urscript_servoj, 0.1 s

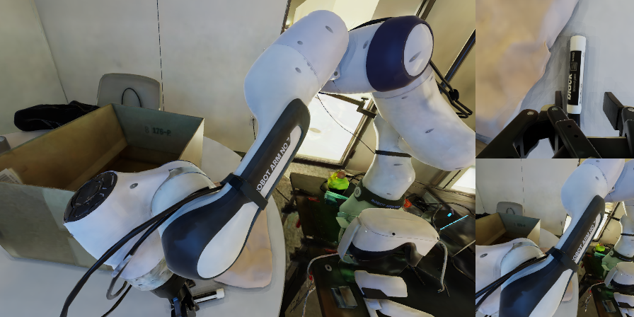R joints 14 51 23 -86 -16 113 14, 507 336 44, -33 -14 -93, -45 89 2, 46. Camera 451 534 541, 3 -85 -52, -98 -12 14
servoj([0.2466, 0.8956, 0.3959, -1.5080, -0.2739, 1.9797, 0.2391])
rq_move(120)

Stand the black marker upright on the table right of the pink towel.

servoj([0.2674, 0.9033, 0.3831, -1.4909, -0.3086, 1.9715, 0.2282])
